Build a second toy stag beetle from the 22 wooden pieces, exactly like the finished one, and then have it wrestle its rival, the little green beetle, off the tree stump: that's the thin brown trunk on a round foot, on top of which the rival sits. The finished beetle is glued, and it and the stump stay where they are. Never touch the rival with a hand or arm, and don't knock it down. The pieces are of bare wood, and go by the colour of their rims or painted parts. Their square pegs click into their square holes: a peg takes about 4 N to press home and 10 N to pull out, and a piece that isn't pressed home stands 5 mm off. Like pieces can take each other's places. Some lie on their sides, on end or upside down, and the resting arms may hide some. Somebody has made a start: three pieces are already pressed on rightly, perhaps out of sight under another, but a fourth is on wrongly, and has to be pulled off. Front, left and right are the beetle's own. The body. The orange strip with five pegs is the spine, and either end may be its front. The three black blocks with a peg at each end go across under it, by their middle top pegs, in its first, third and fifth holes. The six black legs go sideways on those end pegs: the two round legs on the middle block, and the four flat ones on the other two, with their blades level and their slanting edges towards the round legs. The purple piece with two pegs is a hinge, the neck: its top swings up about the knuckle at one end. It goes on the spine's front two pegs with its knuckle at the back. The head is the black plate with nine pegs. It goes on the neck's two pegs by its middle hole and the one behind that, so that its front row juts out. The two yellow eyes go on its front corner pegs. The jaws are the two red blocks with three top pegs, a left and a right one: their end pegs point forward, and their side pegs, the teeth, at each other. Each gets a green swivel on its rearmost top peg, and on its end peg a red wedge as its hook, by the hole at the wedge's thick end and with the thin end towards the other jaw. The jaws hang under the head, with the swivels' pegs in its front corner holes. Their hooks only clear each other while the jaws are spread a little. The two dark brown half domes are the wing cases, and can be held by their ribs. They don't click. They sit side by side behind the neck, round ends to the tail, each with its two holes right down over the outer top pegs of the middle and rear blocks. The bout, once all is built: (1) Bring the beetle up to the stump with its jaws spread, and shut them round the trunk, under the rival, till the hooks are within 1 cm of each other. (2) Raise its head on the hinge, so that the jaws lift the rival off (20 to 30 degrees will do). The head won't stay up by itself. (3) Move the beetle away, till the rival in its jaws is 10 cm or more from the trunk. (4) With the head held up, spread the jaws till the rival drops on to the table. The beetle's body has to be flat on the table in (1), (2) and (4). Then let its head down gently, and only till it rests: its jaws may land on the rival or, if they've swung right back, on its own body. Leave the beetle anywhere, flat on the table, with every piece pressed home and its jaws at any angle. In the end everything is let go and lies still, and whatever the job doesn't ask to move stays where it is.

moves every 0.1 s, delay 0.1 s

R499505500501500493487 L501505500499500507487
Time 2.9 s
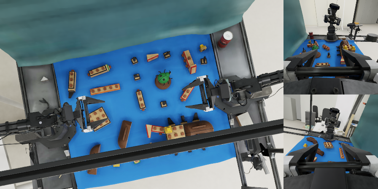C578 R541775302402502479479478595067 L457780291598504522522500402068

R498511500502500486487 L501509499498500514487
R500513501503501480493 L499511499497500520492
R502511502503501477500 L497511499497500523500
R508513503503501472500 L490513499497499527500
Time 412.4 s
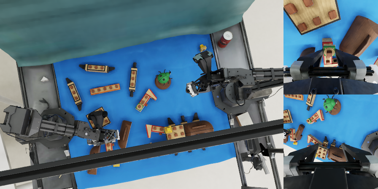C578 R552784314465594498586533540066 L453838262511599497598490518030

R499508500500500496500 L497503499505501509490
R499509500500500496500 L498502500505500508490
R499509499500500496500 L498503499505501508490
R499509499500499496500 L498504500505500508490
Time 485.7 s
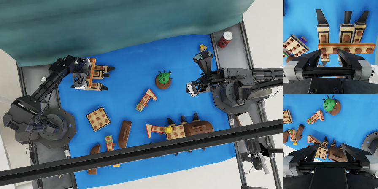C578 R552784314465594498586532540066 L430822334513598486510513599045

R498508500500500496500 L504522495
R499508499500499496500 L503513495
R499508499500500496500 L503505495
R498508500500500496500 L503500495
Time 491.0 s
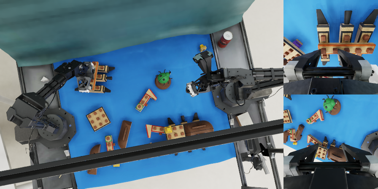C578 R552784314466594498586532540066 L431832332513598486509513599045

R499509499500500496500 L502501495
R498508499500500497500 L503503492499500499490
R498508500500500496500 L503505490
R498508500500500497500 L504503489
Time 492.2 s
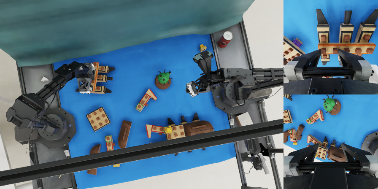C578 R552784314465594498586532540066 L432832331513598487508512599045

R499508500500500496500 L505501489500501502490
R499508500500500496500 L503506488502502505490
R499509499500500496500 L504507489504501505490
R498508499500500496500 L504507490504502505490
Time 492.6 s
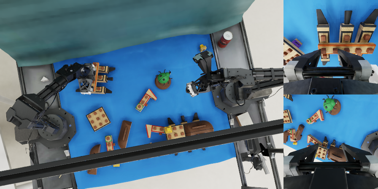C578 R552784314466594498586532540066 L433833331510599490507509599045

R499508500500499496500 L503507489503502505490
R499508500500500496500 L502507489503501506490
R498509500500500496500 L502508490503501506490
R499508500501500496500 L501508489503502507490
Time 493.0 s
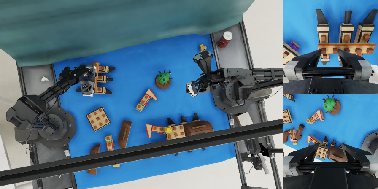C578 R552784314466594498586532540066 L433834330504600497507503600045

R499509500501500496500 L500506491501501505490
R499509500500500496500 L500505490
R499508499500500496500 L499503492
R498508499500499496500 L499502491
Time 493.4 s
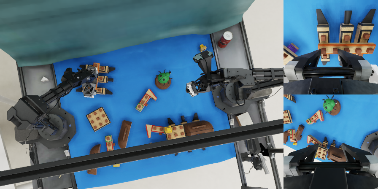C578 R552784314466594499586532540066 L434835330500600501508499600045

R499509499500500496500 L500500500500500500490
R498509499500500496500 L500500500
R499509499500499496500
R499509499500499496500
R498508499500500497500
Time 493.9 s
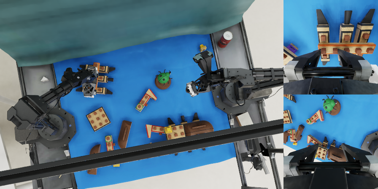C578 R552784314465594498586532539066 L434835330500600501509499600045

R498508499500500496500 L501499498
R498508499500500496500
R499509499500499496500
R499508499500499496500
R498508499500500496500
R499508500500500496500
R499508499500499496500
R498508499500500496500
R499508499500500496500
R499509500500500496500
R499508500500500496500
R498508500500500496500
R499508499500499496500
R499509500500500496500
R498508500500500497500
R498508499500500497500
R499508499500500496500
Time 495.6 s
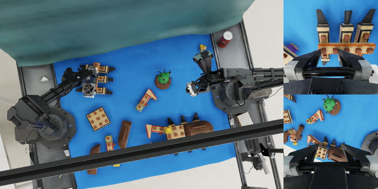C578 R552784314465594498586532539066 L434835330500600501508499600045

R500509500500500496500
R499508500500499496500
R499508500500500496500
R499508500500500496500
R499508499500500496500
R499508499500500496500
R499508500500500496500
R499508500501500496500 L501495501501500499490
R498509500501500496500 L501489502
R498508500500499496500 L501486501
R499508499500499496500 L501484503
R498508500500500496500 L500485504499500496490
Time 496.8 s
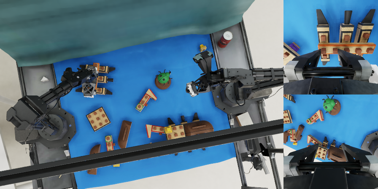C578 R552784314466594498586532540066 L434833330500600499508501600045

R499508500500500496500 L499487505496500493490
R498508500500500497500 L497487507494499492490
R498508500500500497500 L495489507493498492490
R498508499500499497500 L495489506493498493490
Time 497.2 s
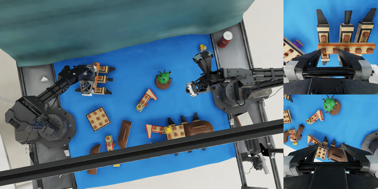C578 R552784314466594498586532540066 L433830330506600493509507599045

R499508500500500496500 L496491506492498493490
R499508499500500496500 L497494505495499495490
R499508500500500496500 L499497503498499497490
R498508500500500496500 L500498504
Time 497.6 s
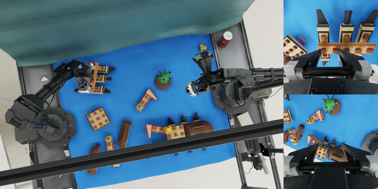C578 R552784314465594498586532540066 L432828331513598484508515599045

R499508500500500496500 L500498503
R499509500500500496500 L500497504
R499509499500500496500 L500498504
R498508500500500496500 L500498504
R499509500500499496500 L500498504
R499509500500500496500 L499498504
R498508500500500496500 L500498503
R498508501501500497500 L500498503
R498508500500500497500 L499498504
R498508500500500496500 L500497504
R499508500500500496500 L500498504
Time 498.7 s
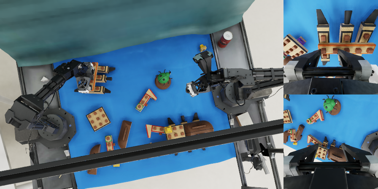C578 R552784314465594498586532540066 L432828331513598484508515599045

R499508500500500496500 L500498504
R498508499500500496500 L500498504
R498508500500500497500 L500498504
R498507499500499497500 L500498503
R499508500500500496500 L500498503
R499509500500500496500 L500497504
R499508500500500496500 L500498504
R499508499500500496500 L500498503
R499508500500500496500 L499498503
R499508500500500496500 L500498503
R498508500500499496500 L500498503
R498508500500500497500 L499501502
R498508499500499496500 L498504501500500500490
R499508500500500496500 L497506500
R499508500500500496500 L498506499
R499508500501499496500 L498506498
R498508500500500496500 L498506498
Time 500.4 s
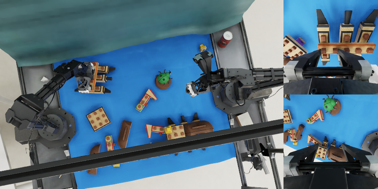C578 R552784314466594498586532540066 L432829331513598485509514599045

R499508500500500496500 L499506498
R499508500500500496500 L500506498
R498508500500500496500 L500505497
R498509500500500496500 L500505497
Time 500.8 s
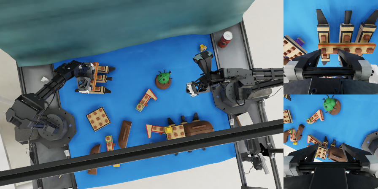C578 R552784314466594498586532540066 L432831331513598485508514599045

R498508500500499496500 L500506497
R498509500500500496500 L500506497
R499508500500500496500 L500506497
R498508500500500496500 L500500500500500500490
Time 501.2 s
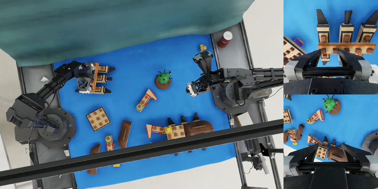C578 R552784314466594498586532540066 L432831331514598485508514599045

R498507500500500497500 L500500500
R499508500500500496500
R499508500500500496500
R499508500500500496500 L499499502
R498508500500500497500 L498500504500502501490
R498508500501500497500 L498499504
R499509501501500496500 L498501503
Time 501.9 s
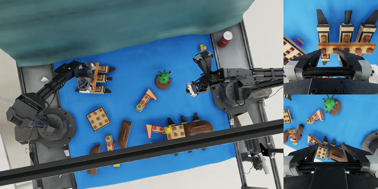C578 R552784314466594498586532540066 L432831331513598485509514599045

R499508500500500496500 L499504499
R499509500500500496500 L500506495499500500490
R498508499500500496500 L502504494
R499507500500500497500 L502502493
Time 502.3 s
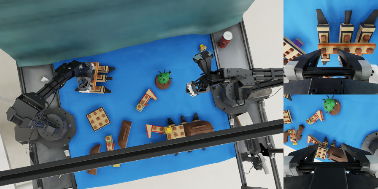C578 R552784314465594498586532540066 L432832332513598486509513599045

R499509500500500496500 L502501491
R499508500500500496500 L503500491
R499508499500499496500 L504499491
R499508500500500496500 L504499491499501499490
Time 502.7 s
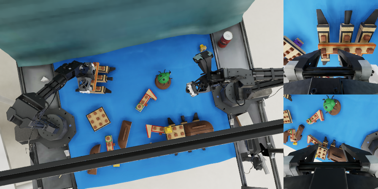C578 R552784314465594498586532540066 L433832331513598485509513599045

R499508500500500496500 L504499491
R499508499500500496500 L503499492
R498509500500500496500 L502501492
R498509500500500496500 L502501493
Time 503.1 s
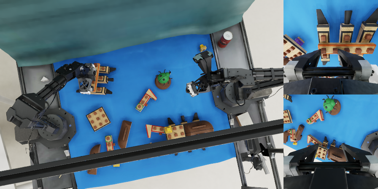C578 R552784314466594498586532540066 L434831330514598485509514599045

R498508500500500496500 L501505493502501502490
R498508499500499496500 L501507494504501504490
R499508500500499496500 L501509494505501506490
R499508499500499496500 L500509494505501506490
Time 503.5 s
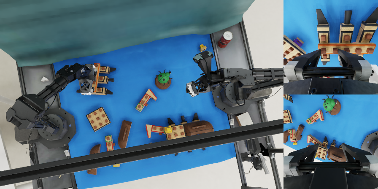C578 R552784314466594498586532540066 L434832330511599489509510599045

R498508500500500496500 L499510493505501506490
R498508500500500497500 L499509494505501506490
R498507501501500497500 L498509495505501507490
R498508500501500496500 L497510493504501507490
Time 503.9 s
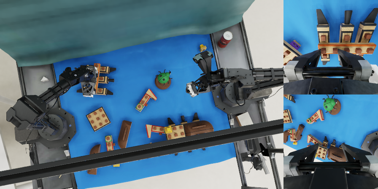C578 R552784314465594498586532540066 L435834329505600496509503600045

R499509500500500496500 L497508494502501505490
R498508500500500496500 L497505495500500503490
R499508499500499497500 L496504495
R499508499500500496500 L497504496
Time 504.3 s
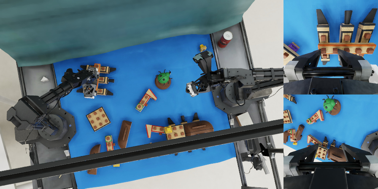C578 R552784314465594498586532540066 L435835329501600500509500600045

R498508499500500496500 L500500500500500500490
R499508499500500496500
R499508500500500496500
R498508500500500496500
R499508500500499496500
R498508499500499497500
R498509500500499496500
R498508500500500497500
R499508500500500496500
R499508500500500496500
R499508500500499496500
R499508500500500496500
R499508500501500496500
R499509500501500496500
R499509500500500496500
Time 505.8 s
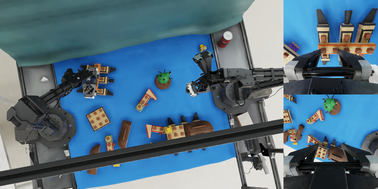C578 R552784314465594498586532540066 L435835329501600500509500600045

R499508500500500496500
R499508499500500496500
R499508499500500496500
R499508499500500496500
R498508499500500496500
R499508499500499496500
R499508499500500496500
R498508499500500496500
R498508500500500497500
R499508499500499497500
R498508500500500496500
R499508499500500496500
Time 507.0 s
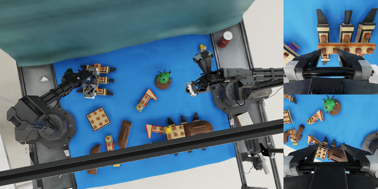C578 R552784314465594498586532539066 L435835329501600500509500600045

R499508500500500496500
R498508500500499496500
R498508500500500496500 L501495501
R498508499500500496500 L501489502501500499490
R499509500500499496500 L501486502
R498508500500500497500 L501485504
R499509500500500496500 L503487505499500502490
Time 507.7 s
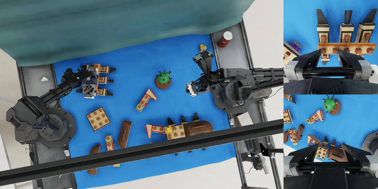C578 R552784314465594498586533539066 L435834328501600499509501600045

R499508500501499496500 L504490504495499506490
R499508500500500496500 L505492505493499508490
R499508499500499496500 L506491504493499508490
R499509500500500496500 L505489506494499508490
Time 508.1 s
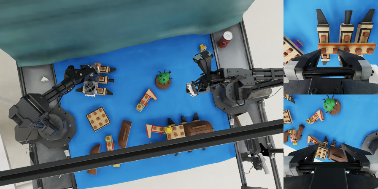C578 R552784314465594498586532540066 L436831329494600493509508599045

R499508499500499496500 L505488505494499508490
R499508500500499496500 L503492504496500506490
R499508500500499497500 L502495503499500503490
R498508500500500496500 L502495502
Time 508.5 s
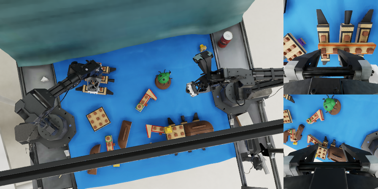C578 R552784314466594498586532540066 L437829330486598486508516598045

R499509500501500496500 L501497503
R499508500501499497500 L501497503
R498509500500500496500 L501496503
R499509499500500496500 L502497502
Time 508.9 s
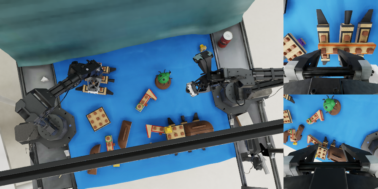C578 R552784314465594498586532540066 L437829330485598486508516598045

R498509499500500496500 L501497502
R498508500500500496500 L501497502
R499508500500500496500 L501497503
R498508500500500496500 L501497503
R499509500500500496500 L501497503
R499509499500500496500 L501497503
R498508499500500496500 L501496503
R499509499500500496500 L501496503
R499508500500500496500 L501497503
R498508500500500497500 L500497502
R498508500500500496500 L500497502
R499508499500500496500 L501497502
R499509499500499496500 L501497503
R498508499500500496500 L500497502
R499508500500500496500 L501497502
R499508500500500496500 L501497502
R499508500500500496500 L501498501
R499508499500500496500 L500497502
R498508499500500496500 L499498501501499498490
R499509499500500496500 L496499499501498496490
R499508499500500496500 L495499499501499496490
R499508500500500496500 L496499500501499497490
R498508500500500497500 L496501501
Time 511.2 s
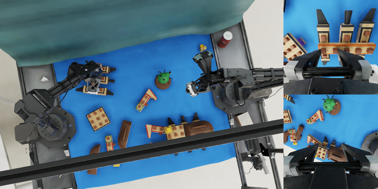C578 R552784314466594498586532540066 L437830329488598485508516598045

R499508499500500496500 L497502501500499500490
R499509499500499496500 L496503501
R499508499500499496500 L497504501
R499508499500500496500 L496504501
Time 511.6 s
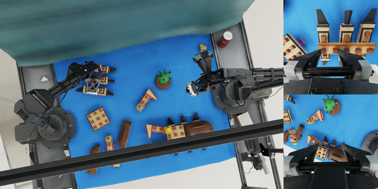C578 R552784314466594498586532540066 L437831329489598485508516598045

R498508499500500496500 L497504500
R498508500500500496500 L496503500
R499508500500500496500 L500500500500500500490
R499508500500500496500 L500500500
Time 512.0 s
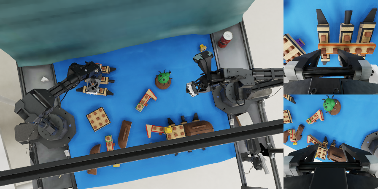C578 R552784314466594498586532540066 L437831330489598486508515599045

R498508499500499496500
R498508499500499497500
R498508500500500497500 L500500502500500501490
R498508499500500497500 L501498505500500502490
R499509499500500496500 L501498504
R499509500500500496500 L501498503
R499508500500500496500 L498500500
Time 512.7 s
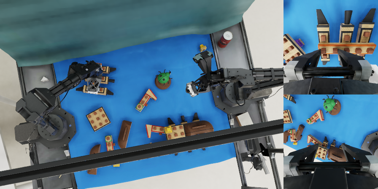C578 R552784314465594498586532540066 L437831330487598485508516598045

R499508500500500496500 L496502498
R499509500500500496500 L495504497
R499508499500499496500 L494503496
R498508500500499496500 L493501495
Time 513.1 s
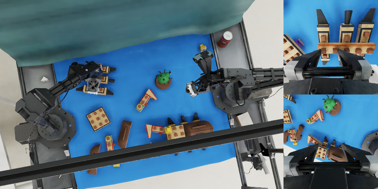C578 R552784314465594498586532540066 L437832330488598487508514599045

R499508499500500496500 L492500495
R499508500500500496500 L492499495499499501490
R499508500500500496500 L492498496
R498508500500499497500 L492500495
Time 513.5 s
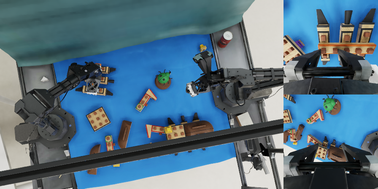C578 R552784314466594498586532540066 L436832330488598487509514599045

R498508500501500497500 L492501496
R499508500500500496500 L492500496
R499509500500500496500 L492499497
R499508500500500496500 L493504496500498499490
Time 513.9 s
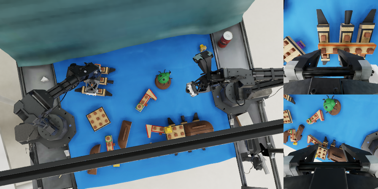C578 R552784314465594498586532540066 L435832329487598487509514599045

R499509499500500496500 L494508495502498496490
R499508500500500496500 L495509497504497495490
R499508499500500496500 L494509496503498495490
R499508500500500496500 L494508497503498495490
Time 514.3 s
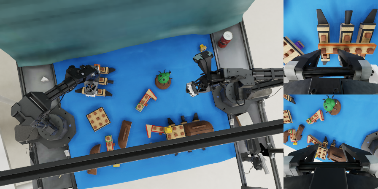C578 R552784314465594498586532540066 L435833328493599491508509599045

R498508500500500496500 L495508497504499495490
R499508500500500496500 L494508497504499495490
R498508499500500496500 L495508498504499494490
R498508499500500496500 L495506497502499497490
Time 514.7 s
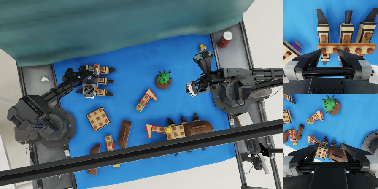C578 R552784314466594498586532540066 L434835328500600497508503600045

R498508500500499496500 L496503498
R499508499500499496500 L495502498
R499507500500500497500 L495501497
R498508499500500496500 L500500500500500500490
R499508500500500496500 L500500500
R499509500501500496500
R499508501501500496500
R498507500500500497500
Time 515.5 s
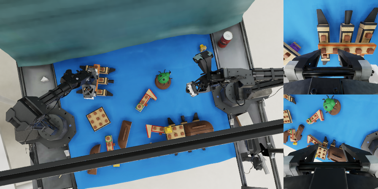C578 R552784314466594498586532540066 L434835328503600499509501600045

R498508499500499497500
R499508500500500496500
R498508499500500496500 L499501499
R499508499500500496500
R498508500500500496500
R498509500500499496500
R499508499500499496500
R498508500500500497500
R499509500500499496500 L499501499
R498508499500500496500
R499508499500499496500
R499509500500500496500
R499508500500500496500
R499508500500500496500
R499508500500500496500
R498508500500499496500
R499508500500500496500
R499509500500500496500
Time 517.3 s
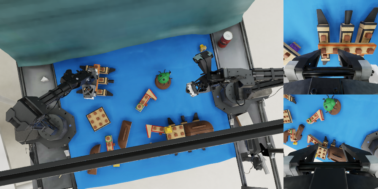C578 R552784314465594498586532540066 L434835328503600499509500600045

R498508500501500496500
R498508500500500496500
R498508500500500496500
R499509499500500496500
R499508499500499496500
R499509500500500496500
R498508501500500496500 L500495500
R498507500500500497500 L500489502501500500490
R498508500500500497500 L501486503
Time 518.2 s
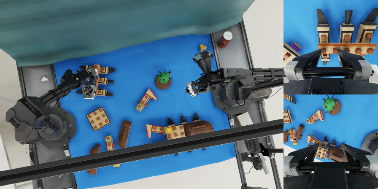C578 R552784314466594498586532540066 L434835327502600498509501600045

R498508500500500496500 L503483505502500498490
R499509500500499496500 L506484507500500501490
R499508500501500496500 L508487508497500505490
R499508500501500496500 L509488509495500507490
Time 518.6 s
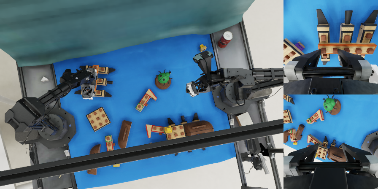C578 R552784314465594498586532540066 L433833327499600495509505599045

R499508500500500496500 L509488509495500507490
R499508500500500496500 L509487510495500507490
R498508499500499496500 L509486510495500507490
R499509499500500496500 L506489508497500504490
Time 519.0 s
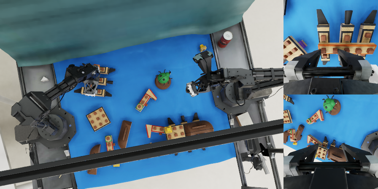C578 R552784314466594498586532540066 L435830328488598486508515599045

R499508499500500496500 L505491507
R499508500500500496500 L505494506
R498508499500499496500 L504495506
R498508500500500496500 L504495506
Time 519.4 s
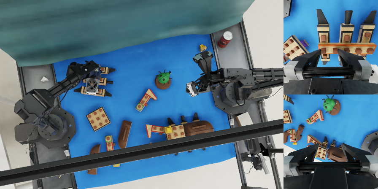C578 R552784314466594498586532540066 L435829328485597483508519598045

R499508499500500497500 L504495505
R498507500500499497500 L505494506503500498490
R498508500500500496500 L505495506503500498490
R499508500500500496500 L504495506
R498508500500500496500 L505494506503500498490
R498508500500500497500 L505494506503500499490
R498508500500500496500 L505494507503500498490
R499509499500499496500 L505494507503500498490
R499508500500500496500 L504495506503500498490
R499508500500500496500 L505494506503500498490
R498509499500499496500 L504494506503500498490
R499508500500500496500 L504494506
R498508500500500496500 L504495505
R498508499500499496500 L504495506
R499508499500499496500 L504495506
R499508500500500496500 L504494505
R499508500500500496500 L505494505503500498490
R499509500500500496500 L504495506
R498508500500500497500 L504495505
R498509500500500496500 L504495506
R499509500500500496500 L503496506504500497490
R499508500500500496500 L502496507505499494490
R499508500500500496500 L502498506504499495490
R499508500500500496500 L501499505503499497490
R499508500500500496500 L501500505502499498490
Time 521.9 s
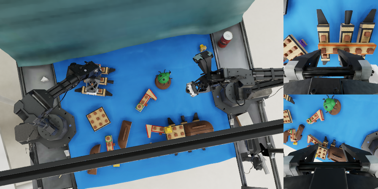C578 R552784314465594498586533540066 L436830329487598485508517598045

R499508500500499496500 L500501504
R499509500500499496500 L500502504
R499507500500500497500 L501501504
R499506501 L500502504
